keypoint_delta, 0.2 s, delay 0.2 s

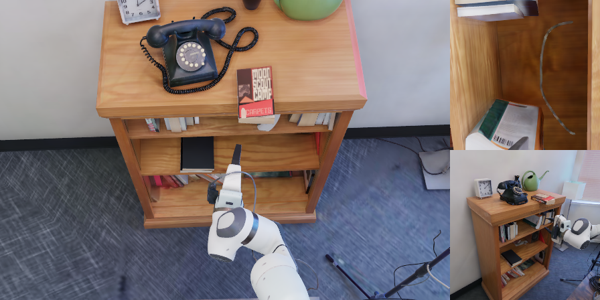R 38 1566 765, 15 7 99, 4 -100 6, 74. Camera 2061, 0 89 45, 100 0 0

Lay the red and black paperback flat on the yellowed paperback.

R532373490505492504497482494
